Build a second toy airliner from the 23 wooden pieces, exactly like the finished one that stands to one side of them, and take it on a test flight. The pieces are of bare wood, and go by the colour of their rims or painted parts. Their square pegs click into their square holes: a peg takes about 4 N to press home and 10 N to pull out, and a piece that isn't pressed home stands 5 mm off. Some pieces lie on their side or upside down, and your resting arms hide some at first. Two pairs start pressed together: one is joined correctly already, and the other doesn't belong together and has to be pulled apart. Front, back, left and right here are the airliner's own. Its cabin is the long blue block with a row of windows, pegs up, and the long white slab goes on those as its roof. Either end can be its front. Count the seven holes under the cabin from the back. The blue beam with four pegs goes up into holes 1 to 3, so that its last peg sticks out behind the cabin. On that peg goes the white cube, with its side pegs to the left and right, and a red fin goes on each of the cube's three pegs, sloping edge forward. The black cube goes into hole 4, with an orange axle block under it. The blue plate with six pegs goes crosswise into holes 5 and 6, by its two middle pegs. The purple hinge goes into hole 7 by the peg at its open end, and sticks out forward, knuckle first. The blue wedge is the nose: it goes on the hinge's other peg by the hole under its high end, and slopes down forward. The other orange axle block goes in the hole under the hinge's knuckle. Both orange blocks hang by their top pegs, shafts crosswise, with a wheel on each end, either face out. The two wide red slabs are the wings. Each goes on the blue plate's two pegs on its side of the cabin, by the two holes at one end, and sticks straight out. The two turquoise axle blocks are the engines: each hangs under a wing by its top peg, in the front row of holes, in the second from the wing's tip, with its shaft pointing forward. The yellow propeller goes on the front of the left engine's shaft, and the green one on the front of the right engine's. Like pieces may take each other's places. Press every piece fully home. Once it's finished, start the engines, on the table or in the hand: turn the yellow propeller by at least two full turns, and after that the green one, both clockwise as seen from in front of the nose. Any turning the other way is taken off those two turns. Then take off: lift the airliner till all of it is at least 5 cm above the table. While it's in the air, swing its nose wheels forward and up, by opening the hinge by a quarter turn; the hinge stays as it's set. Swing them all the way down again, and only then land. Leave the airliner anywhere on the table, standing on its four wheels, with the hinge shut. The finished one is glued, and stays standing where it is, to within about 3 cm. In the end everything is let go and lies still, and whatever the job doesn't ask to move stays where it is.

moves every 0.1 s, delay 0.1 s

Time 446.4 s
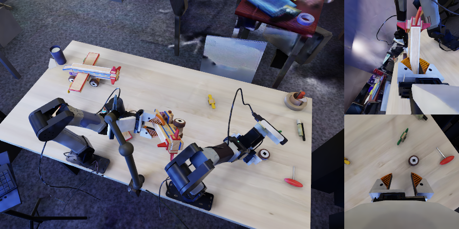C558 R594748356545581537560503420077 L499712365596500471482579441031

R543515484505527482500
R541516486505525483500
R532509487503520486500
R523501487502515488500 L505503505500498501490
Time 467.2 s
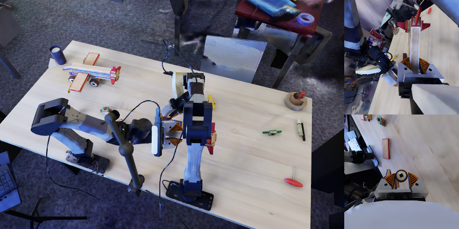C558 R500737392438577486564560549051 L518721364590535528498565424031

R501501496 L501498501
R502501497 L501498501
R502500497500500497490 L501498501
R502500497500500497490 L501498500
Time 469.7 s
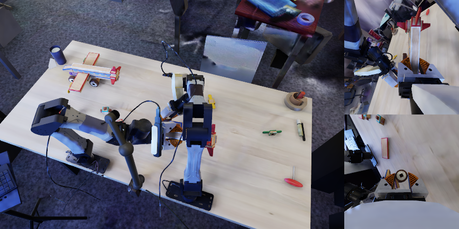C558 R500738391439579488564557551051 L518721363590536526496564424031

R500505485494496498490 L502486511505497496490
R500505484494496497490 L502485511506496496490
R501506482494497498490 L502482513507496495490
R502506479494499499490 L502480515507495495490
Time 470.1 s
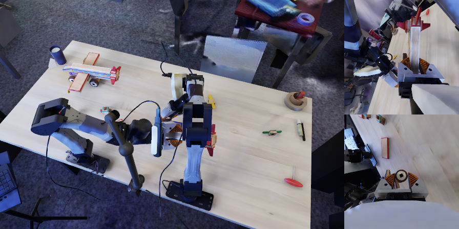C558 R500738391440579488564557552051 L518721363590536526496564424031

R502506478494499499490 L502479515508495494490
R503507477489501500490 L502476517508494494490
R504508475484502501490 L502473518509494493490
R504508474483502502490 L502472519510494493490
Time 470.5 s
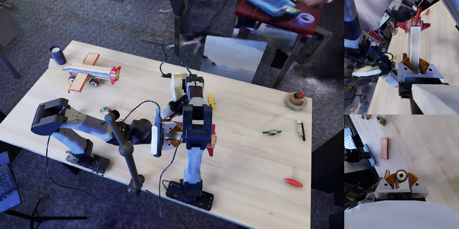C558 R500738391440580491564554555051 L518722363590536525496564424031

R504509472479501500490 L503470521510493492490
R503511470476500499490 L503467522511492491490
R503511469475499498490 L502467523510492491490
R503511469477497496490 L502467523510492491490
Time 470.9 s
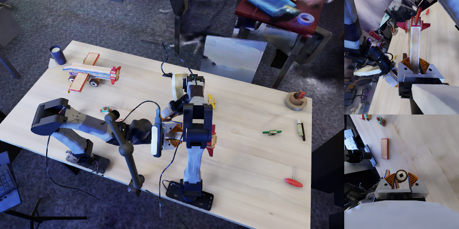C558 R500738391439579490564556553051 L518721363590535525496565424031

R502509468480494494490 L502467522510492491490
R503509466483494493490 L502464524511491490490
R503510464485494493490 L502461526512491490490
R504510463485495494490 L502461526512490489490
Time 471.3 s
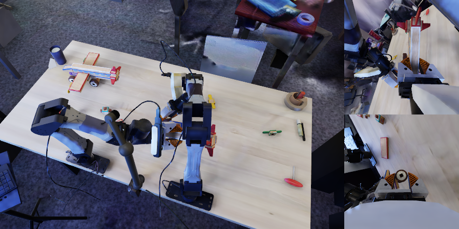C558 R500738391441579487564556552051 L518721363590535525496565424031

R505510460485497495490 L502458528513490489490
R506510458484498497490 L502455529514489488490
R506510458483499497490 L502454530514489488490
R507511456478500498490 L502452532515488487490
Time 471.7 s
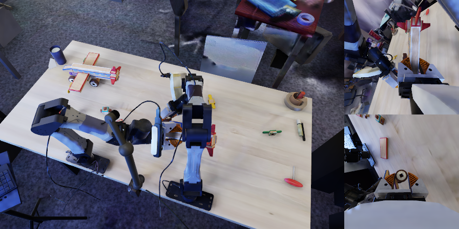C558 R500738391441580491564553555051 L518721362590535525496565424031

R507511454474502499490 L502449534516488487490
R507511454473502500490 L502448534516487486490
R506512452470500498490 L501446536517487486490
R505513450467499497490 L501444537517486486490
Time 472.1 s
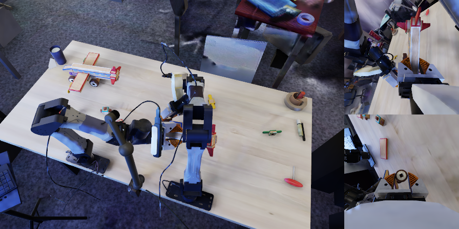C558 R501738391440580492564553555051 L518721362590535525496565424031

R505514449466498496490 L501443538517486486490
R505513449467495494490 L501443538517486485490
R504513449470493492490 L501444538517486486490
R505512447473492491490 L500441539518485485490
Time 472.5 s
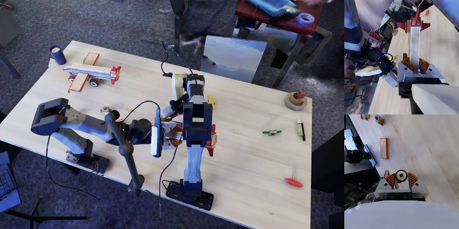C558 R501738392440579488564557552051 L518721362590535525496565424031

R506512444475491491490 L500438541519484484490
R506512444475493492490 L500438541519485484490
R506512444475493492490 L500439541519485484490
R506511445475493492490 L500438541519485484490
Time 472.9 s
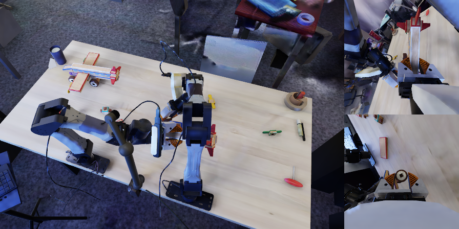C558 R501739392441580488565555553051 L518721362590535525496565424031

R506511445474493492490 L500438540519485484490
R507511445474494493490 L500439540519485484490
R507511445474494493490 L500439540519485484490
R506511445474494493490 L500438541519485484490
R507511445474494493490 L500438540519485484490
R506511445474494493490 L500439541519485484490
R506510445474494493490 L500439540519485484490
R506510445474494493490 L500439541519485484490
R506510445474494493490 L500439541519485484490
R506510445474494493490 L500439540519485484490
R500500500500500500490 L500500500500500500490
hold
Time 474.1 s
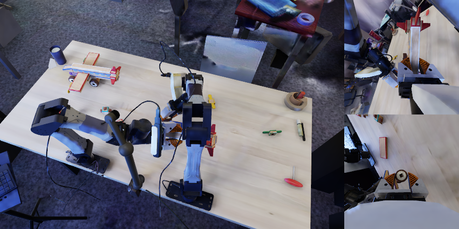C558 R501739392442581488565555553051 L518721362590535525496565424031

R500501498 L500498502
R500501498 L500498503
R500496503 L500498502
R501492508 L500498502
R501488513 L500498502
R501487516
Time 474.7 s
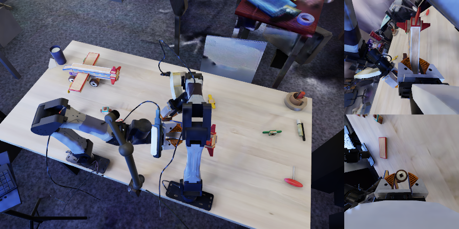C558 R501737393444582488565553554051 L518720363590534526496567426031

R500489515498500502490 L499503499497499501490
R500490514 L499505496496501501490
R499492511500501503490 L499507494495502502490
R498493511501501504490 L500507493495502502490
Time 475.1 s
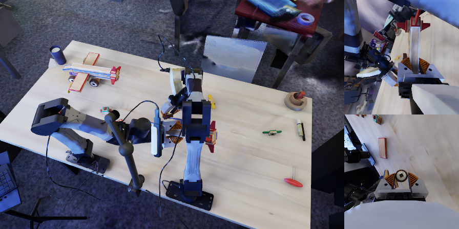C558 R502735395446582485566554552051 L518719365590531529499569428031

R497494511503501504490 L500507492496502502490
R496495511503501505490 L500506492496503502490
R496496513504501505490 L500506492497503502490
R495496514504501505490 L500506493498502502490
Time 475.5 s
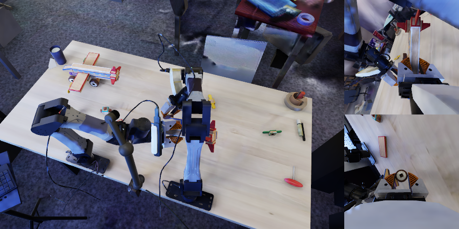C558 R502735394446583483567554551051 L518719365590532529499568426031

R496496514505501505490 L500504495
R495496514505501505490 L500502498
R495496514505501505490
R495496514505501505490
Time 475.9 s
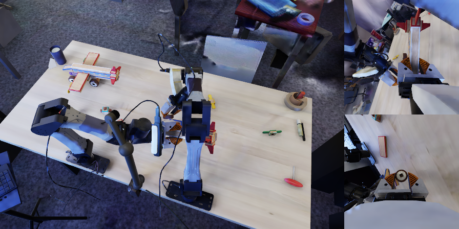C558 R502735394446583483567554551051 L518720364590534528498566425031

R495496514505501505490
R495496513504501505490
R496496510504501504490
R497496506502500503490
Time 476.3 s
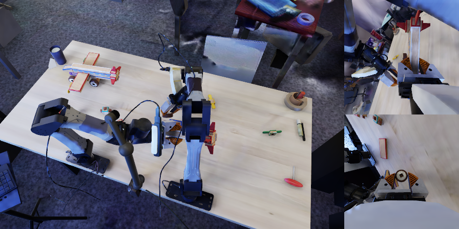C558 R502734396445582485566554552051 L518721364590534527498566425031

R499498502
hold
hold
R500500498
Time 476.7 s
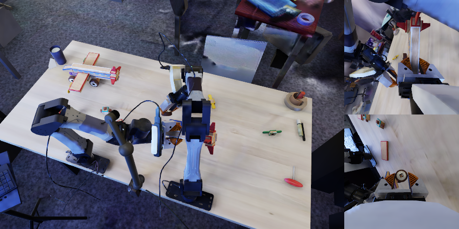C558 R501733398443581486564555554051 L518721364590534527498566425031

R501501498
R501501498
R501500498
R500500498
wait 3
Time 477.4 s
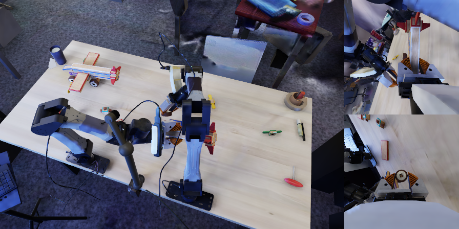C558 R501734397443581486564555553051 L518721364590534527498566425031

R494503499500501501490
R489506499499501502490
R487508499
R485508499499502502490
R484507500499502503490
R485505502499502503490
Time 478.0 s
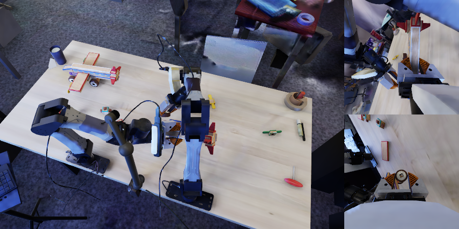C558 R498735397442580485564556552051 L518721364590534527498566425031

R487504503500502503490
R489504503499502502490
R491506499
R494508496
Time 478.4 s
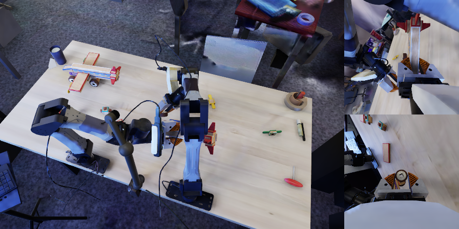C558 R495735398440579486564557552051 L518720364590534527498566425031

R495508496
R496506497
R496502499
R496501499
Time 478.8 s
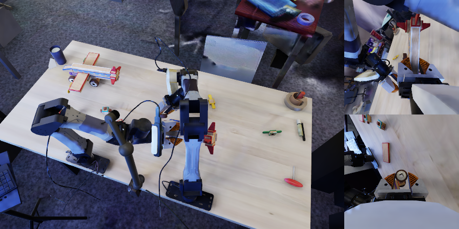C558 R495737397440579485564558550051 L518720364590534528498566425031

R496501498
R496501498
R497500499
R498497500
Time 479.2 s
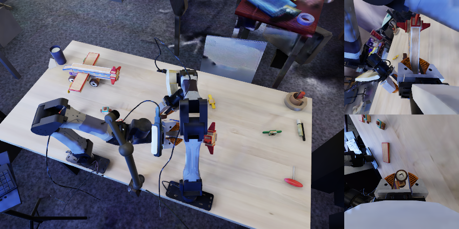C558 R494738396440578484564559550051 L518720364590534528498566425031

R499496501
R500496500
R500496500
R500496500
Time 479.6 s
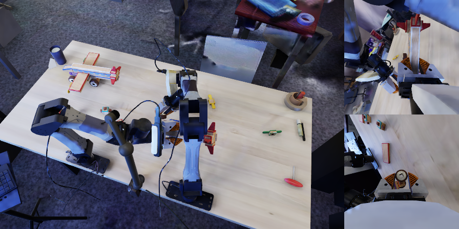C558 R494739397439578485564559550051 L518720364590534528498566425031

R500497500
R500498500
hold
hold
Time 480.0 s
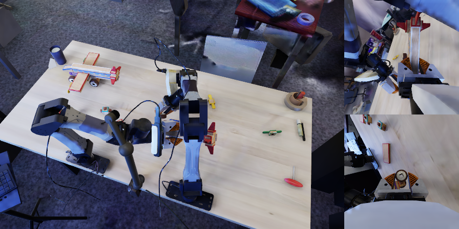C558 R494738397439578486564559550051 L518720364590534528498566425031

hold
R504498497501502499490
R508496495501504497490
R510494494501505495490
R512494497502506494490
R513498498501505494490
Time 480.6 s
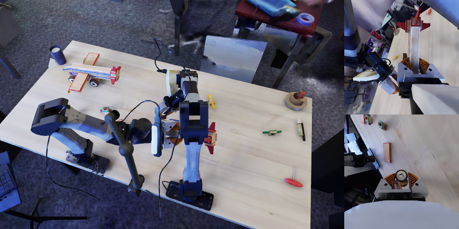C558 R494735394439579488565558549051 L518720364590534528498566425031

R515503498500505493490
R516504498500505492490
R517504498500505492490
R516503500501505493490
